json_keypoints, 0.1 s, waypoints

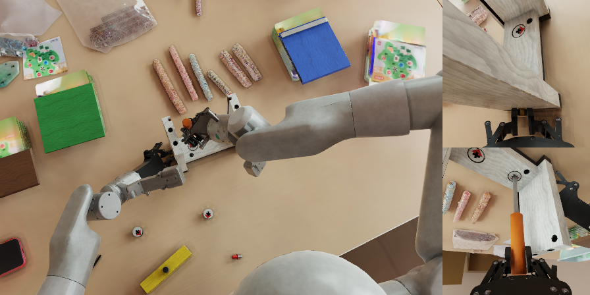R 461 28 191, 46 37 -81, -64 77 0, 20. L 455 99 35, 41 -67 -62, -87 -8 -49, 13. Camera 130 64 1126, 27 -9 -96, -32 -95 0
{"right": {"points": [406.3, -16.9, 288.3, 473.7, 12.3, 191.4, 448.5, 42.9, 191.2]}, "left": {"points": [405.4, 179.0, 108.6, 440.7, 97.1, 26.6, 469.5, 99.9, 43.0]}}

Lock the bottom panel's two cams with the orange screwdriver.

{"right": {"points": [396.7, -5.0, 288.1, 463.7, 21.5, 191.7, 453.6, 38.8, 191.5]}, "left": {"points": [405.5, 179.9, 108.3, 446.6, 98.7, 29.6, 463.9, 100.3, 39.4]}}
